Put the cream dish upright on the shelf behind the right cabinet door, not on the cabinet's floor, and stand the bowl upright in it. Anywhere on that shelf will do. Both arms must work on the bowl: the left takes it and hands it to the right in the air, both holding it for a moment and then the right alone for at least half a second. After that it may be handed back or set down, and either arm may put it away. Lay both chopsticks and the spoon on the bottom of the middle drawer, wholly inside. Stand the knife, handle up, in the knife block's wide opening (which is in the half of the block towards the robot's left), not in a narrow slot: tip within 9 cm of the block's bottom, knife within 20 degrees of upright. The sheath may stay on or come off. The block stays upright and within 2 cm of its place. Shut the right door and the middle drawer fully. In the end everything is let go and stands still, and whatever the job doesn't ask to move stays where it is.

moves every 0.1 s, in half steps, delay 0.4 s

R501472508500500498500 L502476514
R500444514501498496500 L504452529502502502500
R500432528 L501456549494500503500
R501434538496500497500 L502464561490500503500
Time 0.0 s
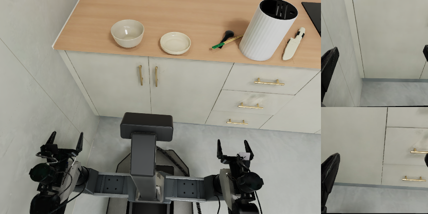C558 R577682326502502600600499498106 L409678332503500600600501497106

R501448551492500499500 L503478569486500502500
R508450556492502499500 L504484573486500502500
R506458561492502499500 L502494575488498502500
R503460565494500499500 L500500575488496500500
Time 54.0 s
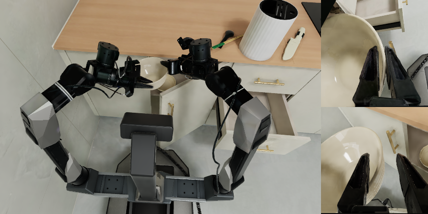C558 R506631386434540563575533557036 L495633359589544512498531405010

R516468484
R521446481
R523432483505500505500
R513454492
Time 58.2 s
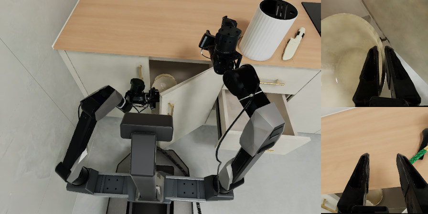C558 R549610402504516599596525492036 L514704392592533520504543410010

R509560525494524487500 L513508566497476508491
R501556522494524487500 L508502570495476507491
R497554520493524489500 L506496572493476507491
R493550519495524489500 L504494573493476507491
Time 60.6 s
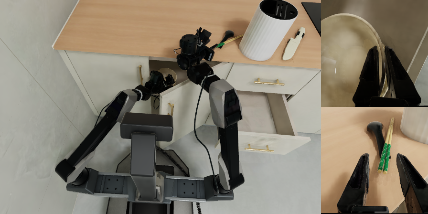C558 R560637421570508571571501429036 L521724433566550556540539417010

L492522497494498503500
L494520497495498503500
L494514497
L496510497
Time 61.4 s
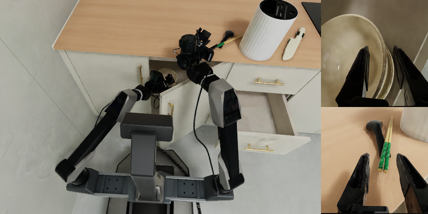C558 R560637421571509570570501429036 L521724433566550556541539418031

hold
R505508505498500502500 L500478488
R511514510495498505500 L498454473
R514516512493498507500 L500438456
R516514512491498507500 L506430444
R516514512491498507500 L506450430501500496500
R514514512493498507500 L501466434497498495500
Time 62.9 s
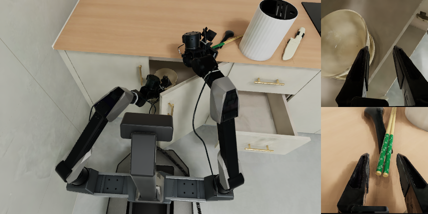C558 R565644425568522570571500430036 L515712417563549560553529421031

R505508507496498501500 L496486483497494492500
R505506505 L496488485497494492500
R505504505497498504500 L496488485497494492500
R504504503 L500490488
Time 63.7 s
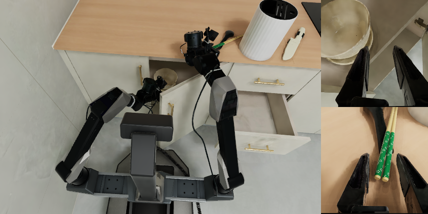C558 R567646426567527569572500430036 L511710413560547565565518426031

R500500502500498500488 L507492495
R500500500500498500488 L507492495
L503496496
R502506500
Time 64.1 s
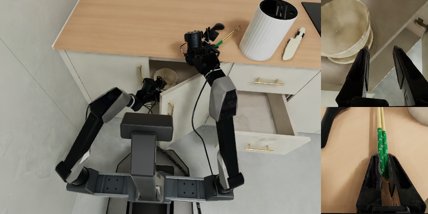C558 R567646426567527569571500430012 L511710413560547565565518426031

R500506500
R500504500
R500504500
hold
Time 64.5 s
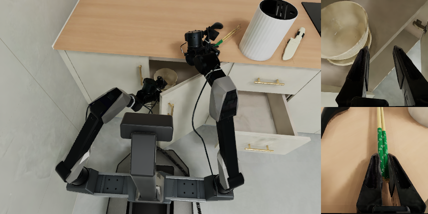C558 R567645427567526570572502430012 L512709412561546564565518426031

hold
hold
hold
R491478491505500497490
R482458481507500493490
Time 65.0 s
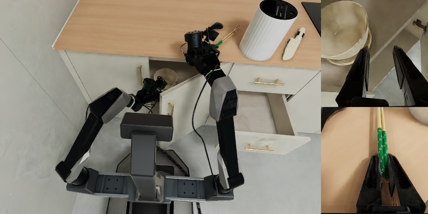C558 R567646427567527569572500431012 L512709412561546564565518426031

R472452468509500493490
R465454461509498495490
R465468447502496498490
R469476435500494500490
R476480426500492500490
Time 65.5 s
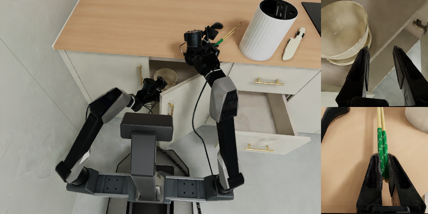C558 R566642425568523570572500430012 L512709412561546564565518426031

R482480423500490500490
R489478420500490500490
R493478418502490500490
R495482419502490500490
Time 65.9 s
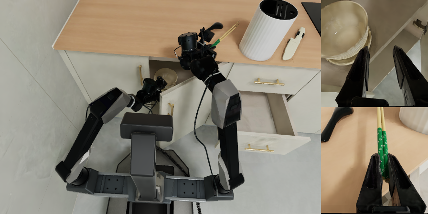C558 R559637415566521572574499433012 L512709412561546564565518426031

R499484419500490502490
R503486420500492502490
R507488420498492502490
R513492421498492502490
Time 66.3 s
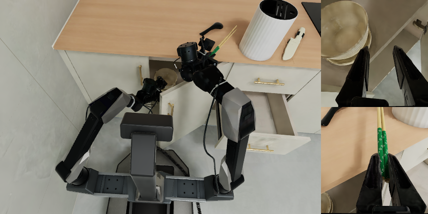C558 R557636401561522576579497438012 L512709412561546564565518426031

R517494422497494504490
R525496423497496506490
R528496427497496504490
R536502432497498506490
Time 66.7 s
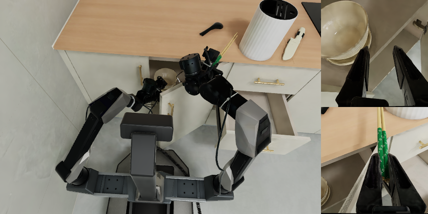C558 R557634386556524579582497443012 L512709412561546564565518426031

R541506435497500508490
R548510442495502507490
R554514449495504509490
R561522456495506509490
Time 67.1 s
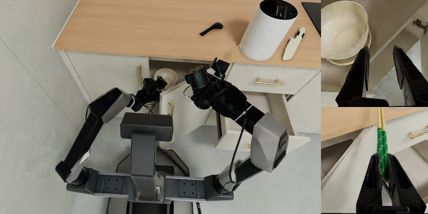C558 R562635372553528580584498445012 L512709412561546564565518426031

R564526462494508511490
R565530471494510511490
R566532477492510511490
R565540483492510511490 L492500485500500500469
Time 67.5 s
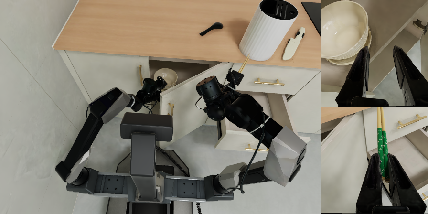C558 R571638362552534578583501444012 L512709412561546564565518426031

R564544487493512509490 L484500468500498500469
R562550492491510509490 L479500459498498500484
R559552500491510509490 L482500455
R556554504491510509490 L477502459498496500500
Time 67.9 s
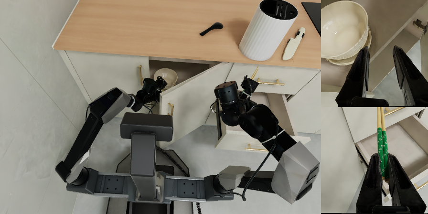C558 R582645357552543573581503441012 L511709412561546564565518426024

R552558507489508509490 L476502458
R551558511489506507490 L478504457498496500500
R548560515487506506490 L477504459498494498500
R546564516487506508490 L477504459
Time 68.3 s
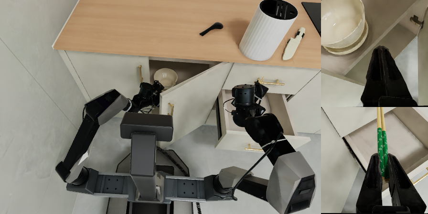C558 R593655357552551568578504437012 L507709405560546565566517427000

R546566520487504508490 L476506458498496500500
R545566522487502506490 L475504460496494497500
R543566522487502506490 L478504457496496497500
R541568524487500506490 L480506457498496500500
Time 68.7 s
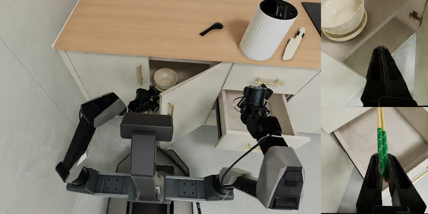C558 R602665360550558564576504436012 L502709397558546567569516429000

R539568526489498507490 L480508457498494500500
R539568528489498507490 L482508455496496499500
R541568528489498505490 L482508455496496499500
R540568530489496505490 L484508455498496500500
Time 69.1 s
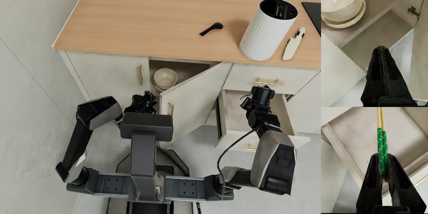C558 R610676365547565560577503436012 L497710390556546568572514432000

R536570531489496505490 L486510454496496499500
R538570530489496505490 L490512452
R536570531491494505490 L492510454496496499500
R538568532491496505490 L494512453
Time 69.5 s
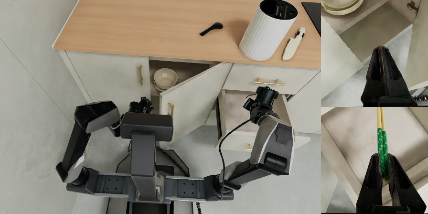C558 R618687370544569558579502438012 L493711382554547570575512435000

R536566533493494505490 L496512453498498500500
R537562537495494503490 L498514453496496497500
R542554544498494502490 L503516452496494499500
R540554548498494502490 L509518453496494499500
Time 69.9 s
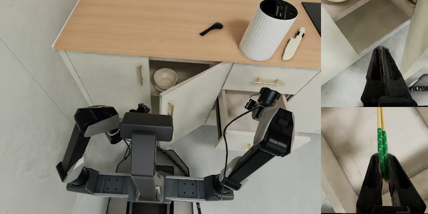C558 R624699376540573556581501442012 L491713373552549570577509437000

R538556548498496500490 L515518454498496500500
R532558547 L520522458498494500500
R528560542500498500490 L528524461498492498500
R523562538502496500490 L536524471500490498500
